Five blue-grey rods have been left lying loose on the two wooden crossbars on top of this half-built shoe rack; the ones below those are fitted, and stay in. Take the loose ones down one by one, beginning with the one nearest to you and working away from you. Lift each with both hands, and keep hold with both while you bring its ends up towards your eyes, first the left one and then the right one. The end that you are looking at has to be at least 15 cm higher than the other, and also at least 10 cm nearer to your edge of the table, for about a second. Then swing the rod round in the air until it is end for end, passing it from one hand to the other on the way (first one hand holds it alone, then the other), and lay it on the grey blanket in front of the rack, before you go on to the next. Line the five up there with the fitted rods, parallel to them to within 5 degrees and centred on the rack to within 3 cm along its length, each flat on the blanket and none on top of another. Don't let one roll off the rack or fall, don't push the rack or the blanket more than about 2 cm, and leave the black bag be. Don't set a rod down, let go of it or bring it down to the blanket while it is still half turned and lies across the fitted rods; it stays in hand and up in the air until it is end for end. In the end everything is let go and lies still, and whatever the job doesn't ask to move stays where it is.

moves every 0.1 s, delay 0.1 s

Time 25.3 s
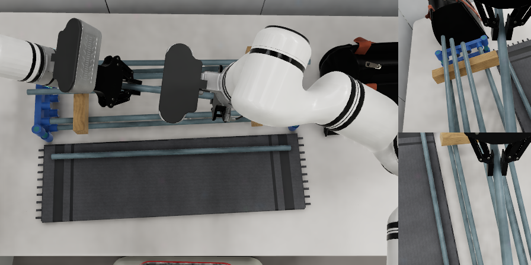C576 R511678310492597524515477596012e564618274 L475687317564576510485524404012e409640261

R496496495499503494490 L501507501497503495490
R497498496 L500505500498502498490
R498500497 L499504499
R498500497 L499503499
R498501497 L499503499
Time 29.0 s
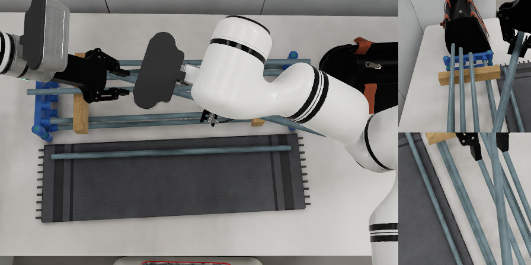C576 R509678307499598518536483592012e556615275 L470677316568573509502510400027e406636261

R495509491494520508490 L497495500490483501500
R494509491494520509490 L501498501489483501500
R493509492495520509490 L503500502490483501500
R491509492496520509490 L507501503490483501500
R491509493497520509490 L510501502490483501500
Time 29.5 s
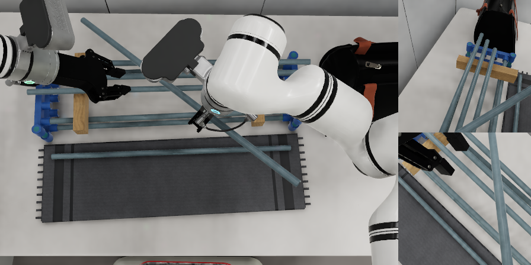C576 R507682303491599512567498574012e558621275 L470675316563576514531491405027e405636260

R490509494498520510490e512515496 L512503503490483501500
R490508495498520510490 L514503503490484500500
R490509496499520510490 L515505503489484500500
R488509497500521510490 L516505504489483501500
R487509497501520511490 L517505504490483501500
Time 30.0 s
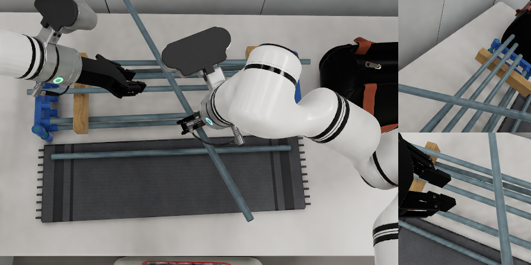C576 R501686300478596515589514543012e563629273 L475677317557581517560473425027e408636262

R487509498501520511490 L517505503490483501500
R487510500502520510490 L516507502489483500500
R486510500503520510490 L516508502489483500500e521504509
R485509501504519510490 L515511501489483501500e522505508
R486509502504519509490e489529485 L517512499489483501500
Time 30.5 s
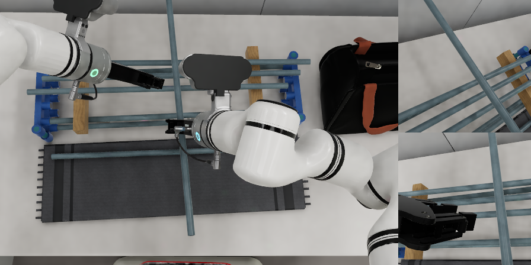C576 R494691300468590531595532504012e564642267 L483682318549585517583460460027e417636267

R487508502504517508490e488525486 L518517499490485501500
R488508501503514507490 L519521499492488500500
R493504501502507504490 L517522498496494500500
R497501499 L514520498
L509514499
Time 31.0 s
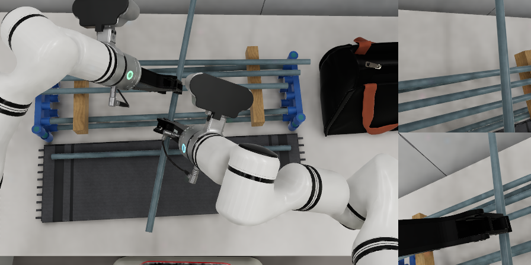C576 R489694302467584543589543484012e560651262 L491691318544588515589458484027e425640268

Re504494504 L505510499
Re504494504 L503504500500500500473
L501502500500500500473
L501500500500500500485
L501500500500500500489
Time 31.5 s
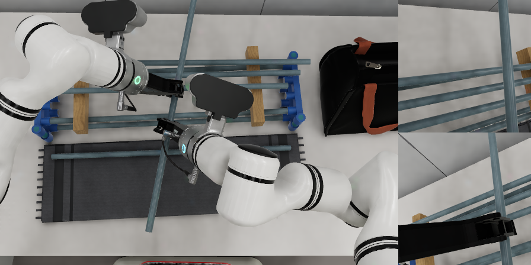C576 R489694302467584544589543484012e561650263 L493694317544588515589458484012e427642268

L501500500500500500489
L501500500500500500489
hold
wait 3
R499500500500500500514
R499500500500500500509
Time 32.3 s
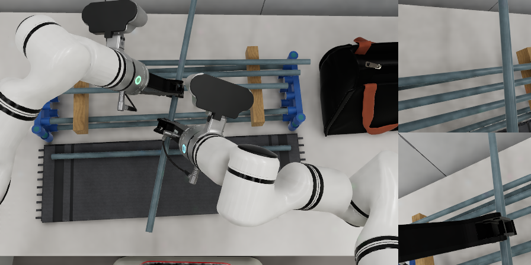C576 R489694302468584544589543484013e561649263 L493694317544588515589458485012e427642268

R500500500500500500506
R502501500
R502501500
R502501500
R507495500
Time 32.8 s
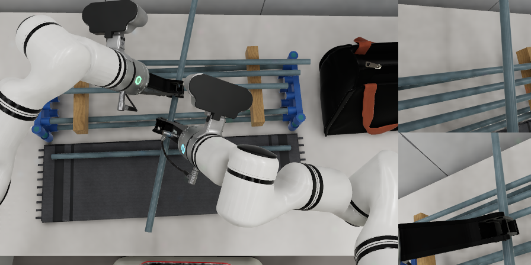C576 R489694302467584544589543484020e562649263 L493695317544588515589458484012e427642268

R513488500
R528478503501498499500 L499500494501506500490
R540473504502495498500 L498500488501512500490
R542477508504490496500 L495501481500517500490
R537483509506485494500 L493501477500521500490
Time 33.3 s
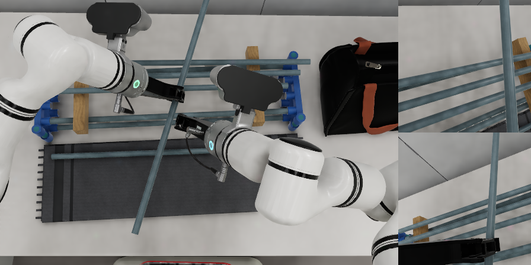C576 R500685301466584543591541492020e570645264 L493694314546588511586458472012e426641268

R531487512506483493500e532490492 L493501475500522500490
R528490515506482493500e528491491 L493502475499522500490
R524494517506481494500 L493504476500522501490
R523495519506482494500 L493504478501522502490
R519497519505483494500 L495506481503522503490
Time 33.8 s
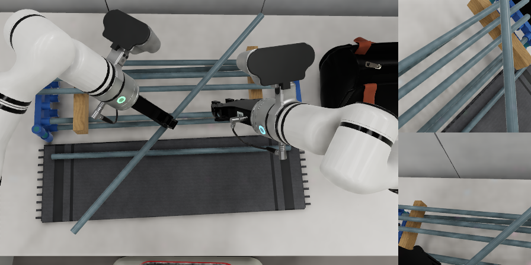C576 R514680308462584539591528529020e585639260 L490696302546589492568459439012e424640268

R515498519506482494500 L495507484505522504490
R511501519506482494500 L496509486506522504490
R509502519505483494500 L497512487506521503490
R506505517505482494500 L497515490507521503490
R504506516506482494500e495499504 L497517492507522503490
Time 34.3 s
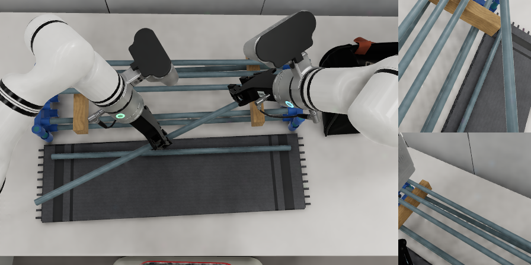C576 R521681317459585534578513562020e590635260 L487701295535592485539471413012e426639269

R503509514506482494500e494501504 L498520495507521502490
R501510513506482494500 L499522496508521501490e505512495
R500514511505481494500 L499525496508515500490e500518491
R499516510506480494500 L500528495508510500490
R498518508506480494500 L499530496508505501490
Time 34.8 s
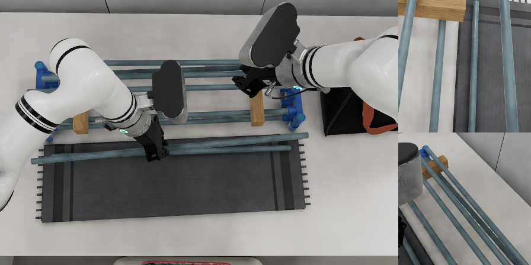C576 R523687324459587529551496586020e587634262 L486712293528595489507486401012e427645266

R498519506506480493500 L500530497508501501490
R498520504506480493500 L500531497508499500490
R498522503506480493500 L500532497508499500490
R499523502505481494500 L500533498505500500490
R499522502505482495500 L501532498503500500490
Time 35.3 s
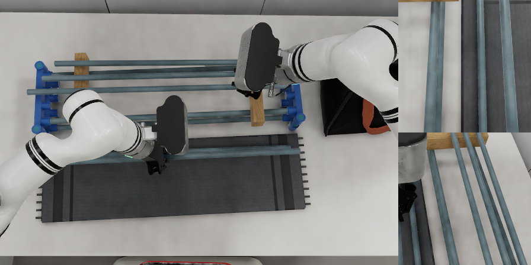C576 R522697326461589523514481597020e584635263 L486728292527596502504501400012e423655258

R499520501504489496500 L500531498
R498518500502494498500 L501530497
R500515500501497499500 L500523498
R501512500 L501516498
R500506500 L501508500
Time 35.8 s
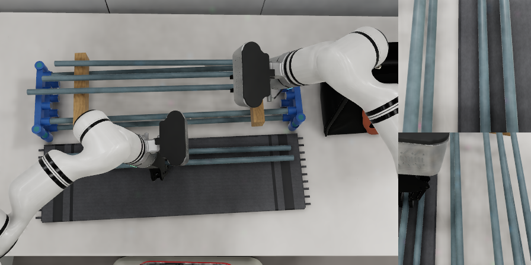C576 R522706326462590521498476597020e581638264 L486741291527596504504503400012e425660253

R501503501 L500503499
hold
hold
hold
hold
L500500499500500499514
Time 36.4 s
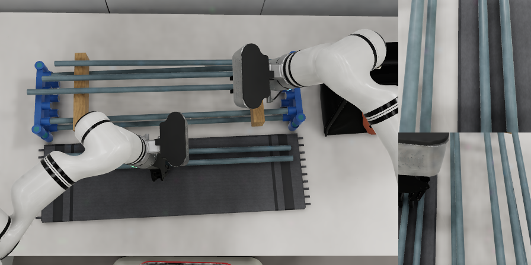C576 R522707326462590521498476597020e581639263 L486743291527596504505503400012e425660252

L500500500500500500509
L500500500500500500507
hold
hold
hold
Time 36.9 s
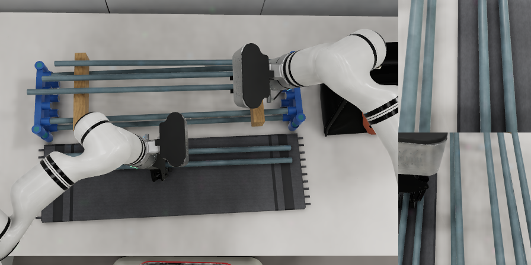C576 R522707327462590521498476597020e581639263 L486743291527596504505503400021e425661252

R497500499 L499492500
R495500499 L499484499
R488500499 L496467501502500499500
R483500500 L493453502504500499500
R478501499 L483448510506501498500
R477502499 L477448516507502498500
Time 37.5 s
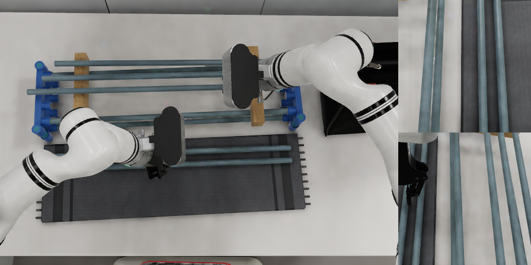C576 R518708326462590521498476597020e579639264 L486730291529595507505505400021e421658253

R476501498 L470457530508500498500
R477501499 L467466537508501498500
R479501499 L467478547507500498500
R481501499 L469487551506500498500e495489506
R485501499 L475494547505499498500e502493508
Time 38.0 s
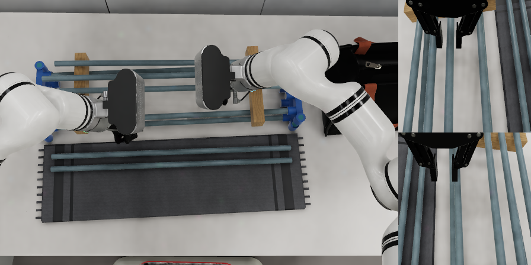C576 R506709326462590521498476597020e571639267 L471709310535592519502519402021e410648256

R489501499 L483499538503499498500
R493500499 L490500527
R496500500 L495499518
L499499508
L500499503
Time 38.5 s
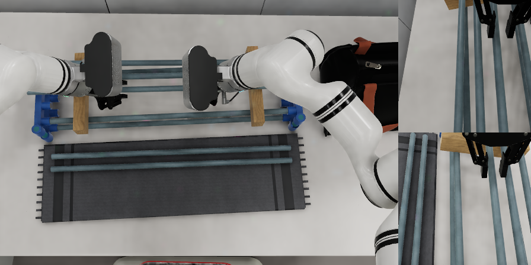C576 R502709326462590521498476597020e568639268 L464709325536590523503523403021e411645259

hold
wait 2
R500505501 L500504503
R500510502 L499508504
R500513502 L501512503
R500514503 L501514503
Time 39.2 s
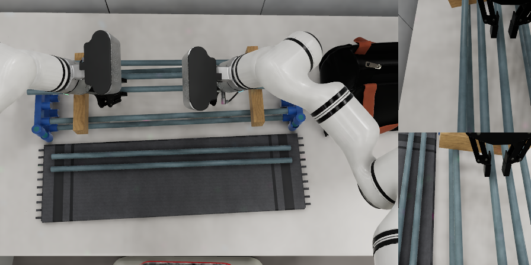C576 R502711327462590521498476597020e567640268 L464711326537590523503523403021e412645260

R500512502 L501513502
R499510501 L501511502
R499507501 L501508501
R500505501 L501505500
R500502500500500500480 L501502500501501500480
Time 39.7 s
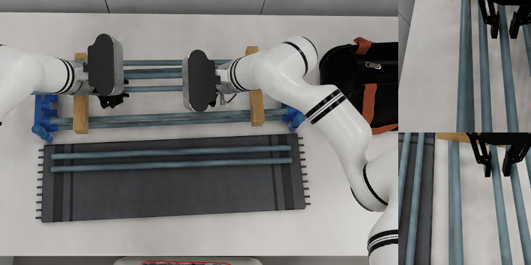C576 R502716328462590521498476597020e565642267 L464716327537590523504523403021e414647259

R500500500500499500480 L500502500501501500480
R500500500500499500489 L499502499500500500489
R499500499500500500489 L499501499500500500489
R500500499500500500489 L499501499500500500489
R500489498 L500491499
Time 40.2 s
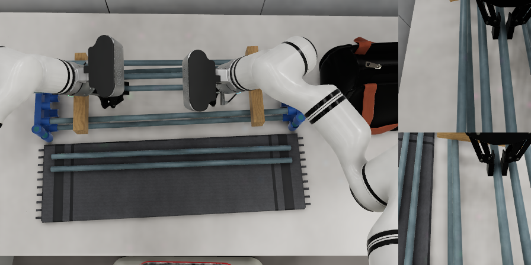C576 R502717328462590521498476597012e566641267 L465716327537590523503524403012e414647259

R501479498 L500480498
R504464495500497505490 L503459492500497505490
R507455491499494509490 L507444485500494509490
R512458487498492514490 L513440478500494514490
R513463483497491516490 L516441472499492517490
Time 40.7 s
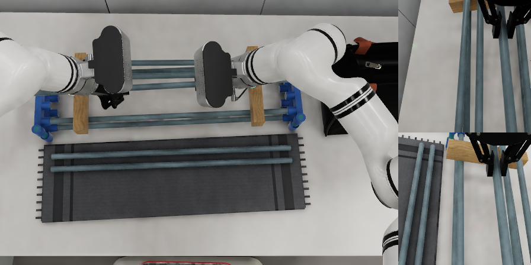C576 R504702325454587518492476597012e572638267 L467699321528593523509522403012e414640263

R512472483496491516490 L518449473499492517490e541465530
R509478487496491515490 L516456477499492516490e547464525
R506486490497494511490 L512470484499495511490
R504490494498497506490e500502499 L508479492500498507490
R503496498499498502490 L504491496
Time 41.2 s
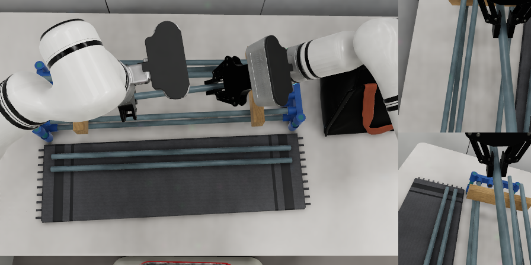C576 R508690318433574506484477596012e581638263 L473679310502597523517522404012e430624274

L502497499e500492501
Le497494500
L500498501
hold
hold
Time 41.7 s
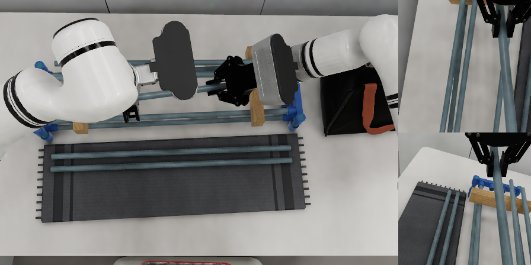C576 R508689318431572504482477596012e581639263 L474677309499597523517523404012e431622275

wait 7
R501499498500502497490 L499501501500502497490
R502498497501504495490 L499503502501504495490
R504494496503508490490 L498508505502507489490
R506491494503511486490 L498511507503511484490e455519482
R505488493504511484490 L497513508502511482490e453522477
R503486492504512483490 L497512508501512482490
